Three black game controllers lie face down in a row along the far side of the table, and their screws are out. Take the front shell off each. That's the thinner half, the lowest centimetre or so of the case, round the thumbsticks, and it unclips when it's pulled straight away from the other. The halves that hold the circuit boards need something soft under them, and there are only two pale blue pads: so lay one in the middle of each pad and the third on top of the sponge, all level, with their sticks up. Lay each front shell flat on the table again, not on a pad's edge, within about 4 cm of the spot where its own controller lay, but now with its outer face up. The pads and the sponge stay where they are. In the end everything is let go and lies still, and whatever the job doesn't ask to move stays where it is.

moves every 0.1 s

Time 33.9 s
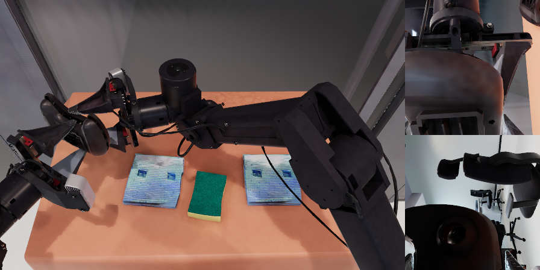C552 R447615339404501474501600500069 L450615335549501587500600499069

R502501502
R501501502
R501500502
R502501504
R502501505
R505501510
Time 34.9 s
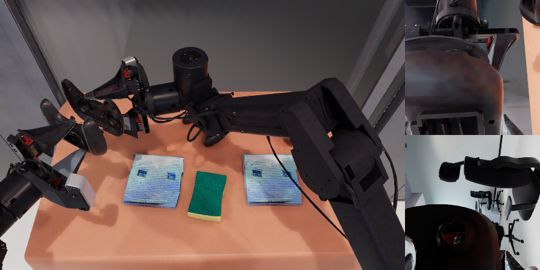C552 R452614348403501474500600502069 L450615335549501587500600499069

R508510519504501495490
R504516517509502492490
R501521516513503489490
R500524517516504487490
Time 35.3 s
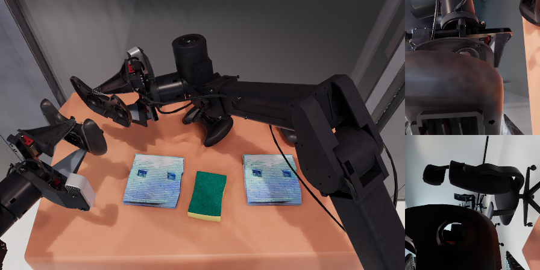C552 R454618355403513477510598515069 L450615335549501587500600499069

R500525517517504486490
R501526518517504486490
R502526517517504486490
R502526517517504486490
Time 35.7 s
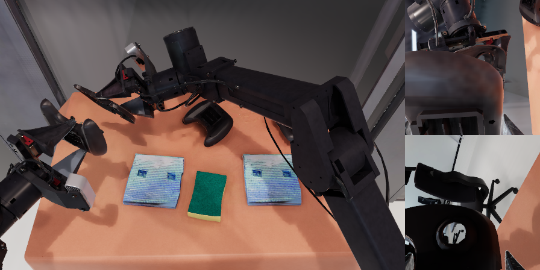C552 R454625362406532487525590536069 L450615335549501587500600499069

R502525517517504486490
R501524517516503486490
R501523516516503486490
R499523513516503486490
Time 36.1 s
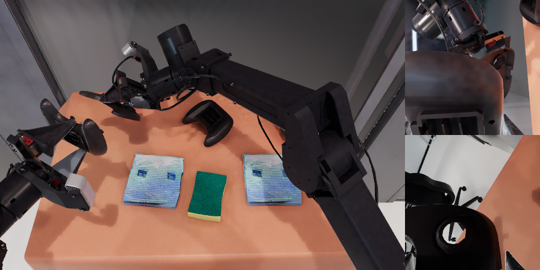C552 R454633369412547500540575553069 L450615335549501587500600499069

R498523511517503487490
R497522510517503487490
R496521510517504487490
R497521510517504486490
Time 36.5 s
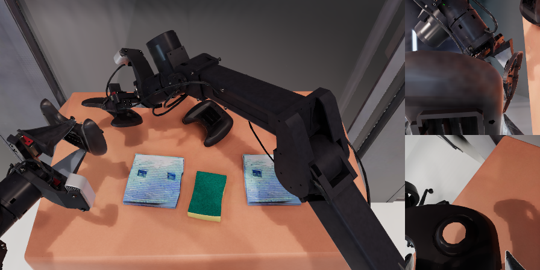C552 R453640373420559515552554566069 L450615335549501587500600499069

R496521510517504487490
R496521510517504487490
R496520512518504487490
R497520511518504487490
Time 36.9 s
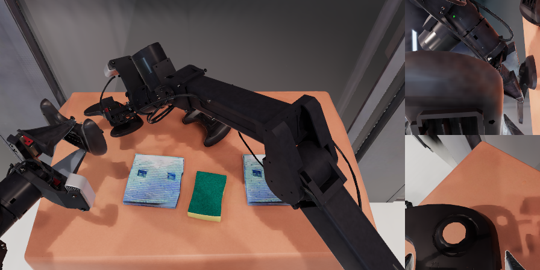C552 R452647377431565532562529573069 L450615335549501587500600499069

R497518512518504487490
R497518511517504488490
R497521510516504489490
R498522507511503493490
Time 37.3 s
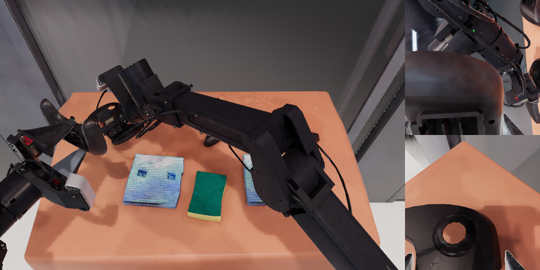C552 R451653380441565547566505575069 L450615335549501587500600499069

R499522505506502496490
R500520503503501498490
R501514502
R500510501
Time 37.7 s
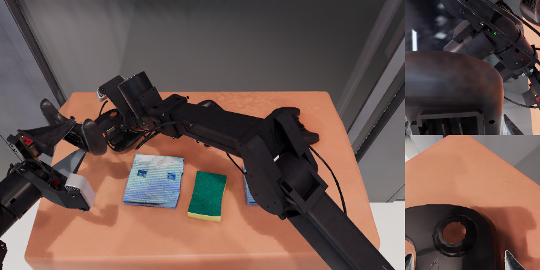C552 R450660381443565550566501575069 L450615335549501587500600499069

R500509501
R501511501
R501512501
R501511501
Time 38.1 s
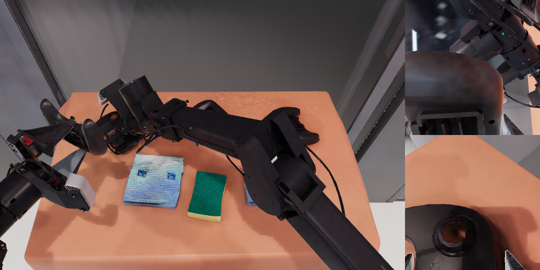C552 R450663381443565550566501575069 L450615335549501587500600499069

R501509501
R501507501
R501506501
R502505500
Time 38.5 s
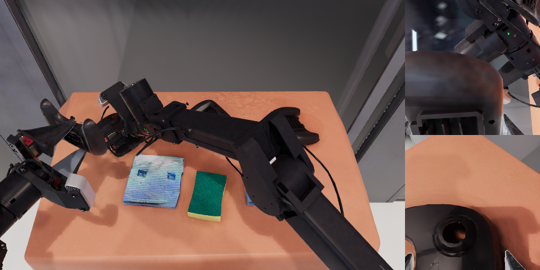C552 R450664381443565550566501575069 L450615335549501587500600499069

R502504500
R501503501
hold
hold
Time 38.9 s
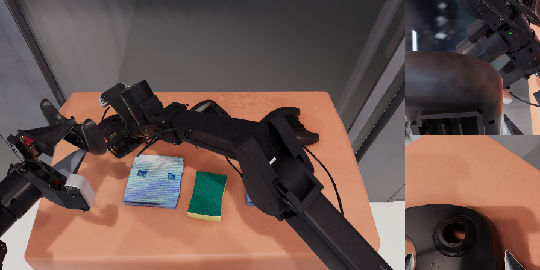C552 R451665381443565550566500575069 L450615335549501587500600499069

hold
hold
hold
hold
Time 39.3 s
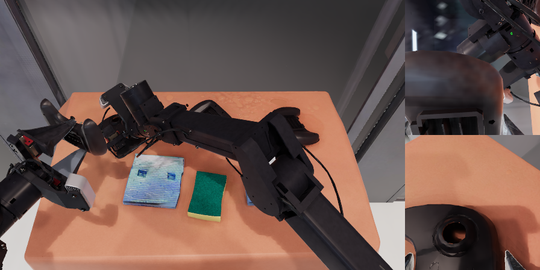C552 R451665381443565551567500575069 L450615335549501587500600499069

hold
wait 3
R500500499500500500514
R500500500500500500514
R500500500500500500512
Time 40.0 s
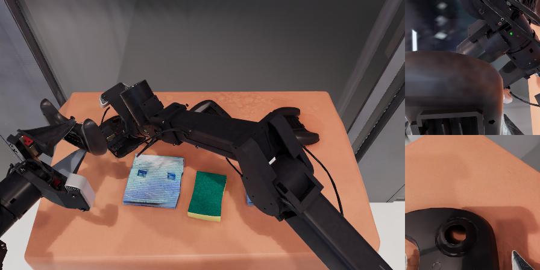C552 R451665381443565551567500574081 L450615335549501587500600499069

hold
hold
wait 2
R502496497
R504492496
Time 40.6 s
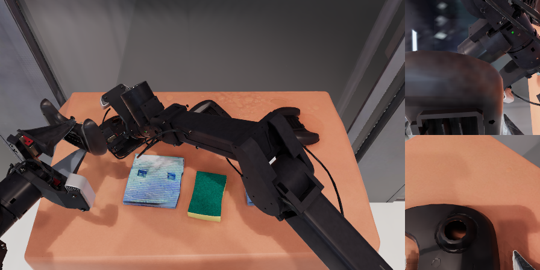C552 R451666381444566550567500574081 L450615335549501587500600499069

R507479493
R509466491
R507463490497500505500
R506467488493499507500
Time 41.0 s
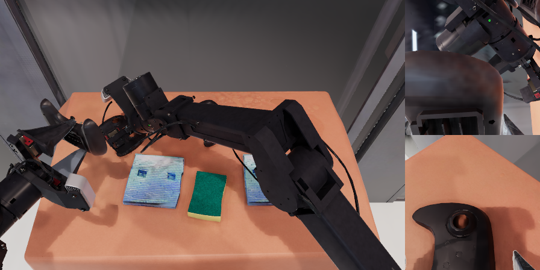C552 R454656377442565549567503574081 L450615335549501587500600499069

R505476485487497510500
R506481484483497511500
R505482483481496512500
R504481483481496513500
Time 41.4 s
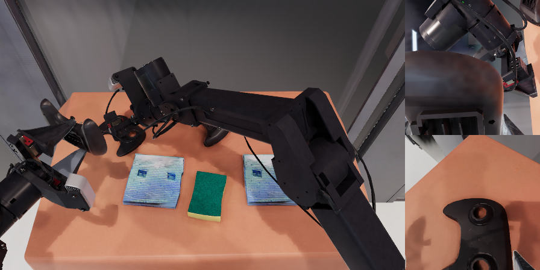C552 R456649372432565534563527573081 L450615335549501587500600499069

R503479482481496513500
R503479481481496513500
R503479481481496513500
R503479481481496513500
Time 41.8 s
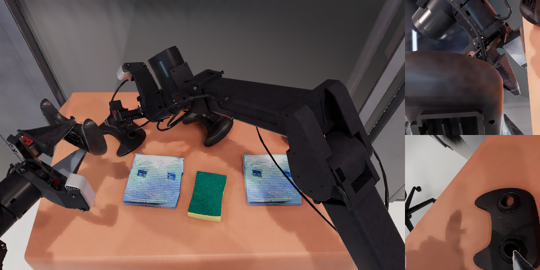C552 R457642366422560517554552566081 L450615335549501587500600499069

R504478481481496513500
R504477482482495514500
R503476483482495514500
R503476483482496514500
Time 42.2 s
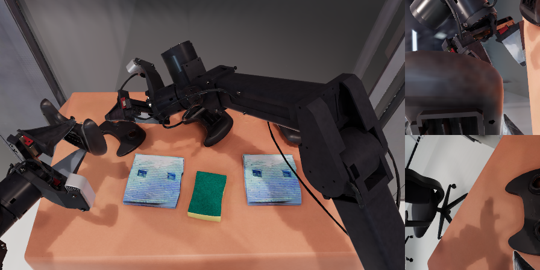C552 R459636360413549501542574552081 L450615335549501587500600499069

R503475482482496514500
R503474482482496514500
R503474483483495514500
R503474484483495515500
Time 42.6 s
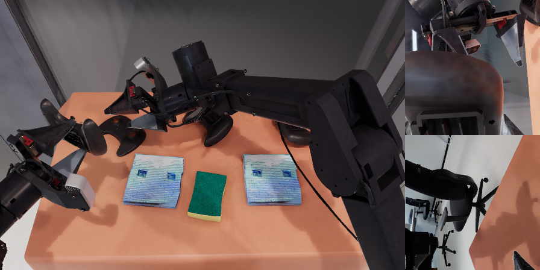C552 R460630355407536489530588536081 L450615335549501587500600499069

R504474484482495515500
R505474483482496514500
R505473483483496514500
R504472483484496514500
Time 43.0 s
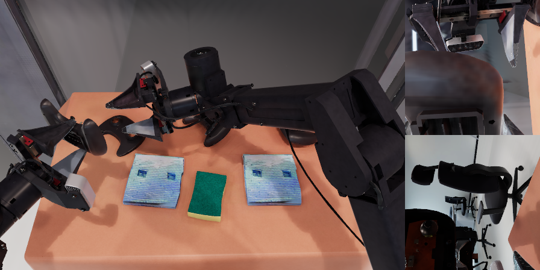C552 R461622349403514479512599511081 L450615335549501587500600499069

R497476481487496512500
R490480478490496509500
R490487483494497506500
R488494488497498503500
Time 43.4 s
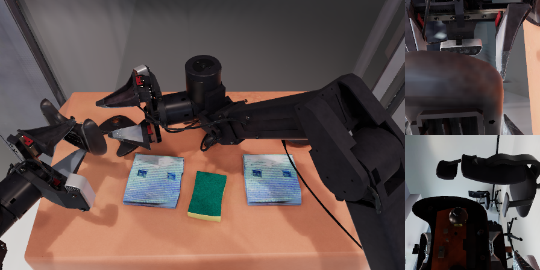C552 R458615342403502474502600500081 L450615335549501587500600499069

R487499494
R486501496
R487500495
R490501497
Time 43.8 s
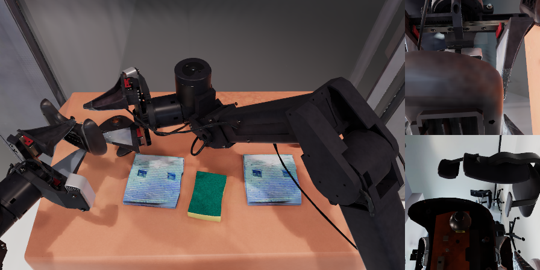C552 R453615340403501474501600500081 L450615335549501587500600499069

R493502499
R493503499
R492502499
R492502499
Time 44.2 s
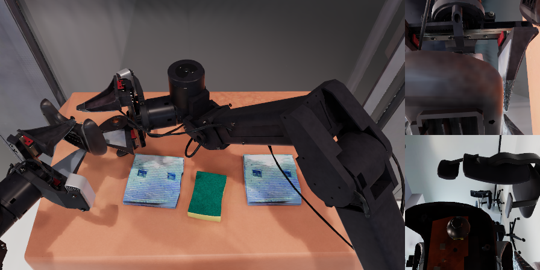C552 R451615339403501474501600500081 L450615335549501587500600499069

R493502499
R496502500
R498502501
R499502501
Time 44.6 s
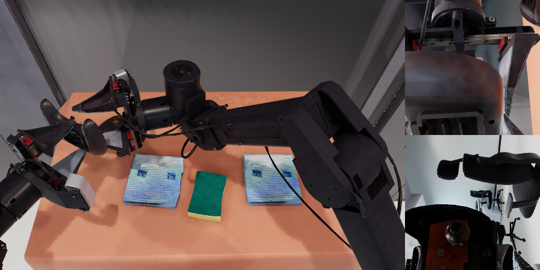C552 R449615339403501474501600499081 L450615335549501587500600499069

hold
hold
hold
hold
hold
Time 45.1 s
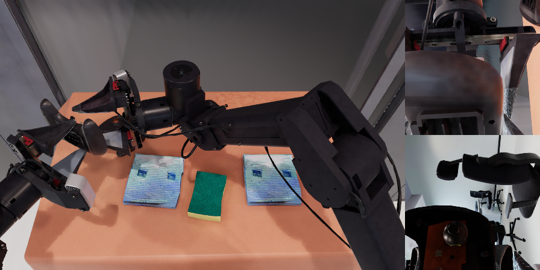C552 R449616339403501474501600499081 L450615335549501587500600499069

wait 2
R500499499
R499499498
R496499496
R494499495
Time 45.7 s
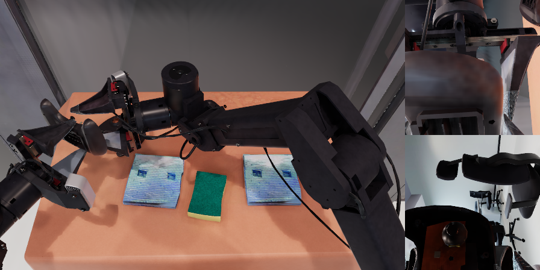C552 R448616338403501475501600499081 L450615335549501587500600499069

R493499495
R493498496
R496500498
R496500498
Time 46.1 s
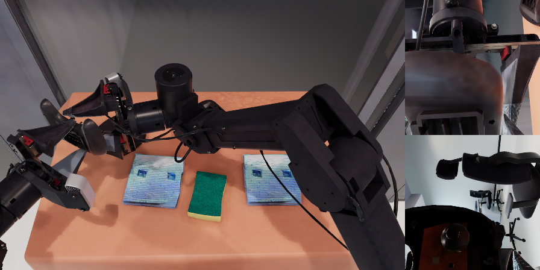C552 R446615336403501474501600500081 L450615335549501587500600499069

R495500498
R496500498
R498500499
hold
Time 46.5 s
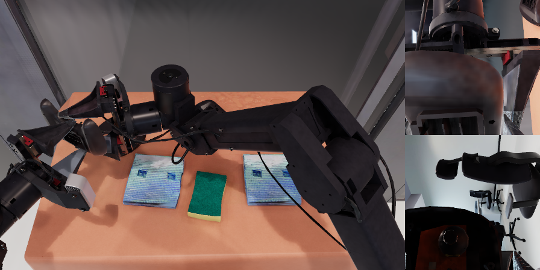C552 R444615335403501474501600499081 L450615335549501587500600499069

hold
hold
R500500500499501499460
R500500500500501499460
R500501500499500499460
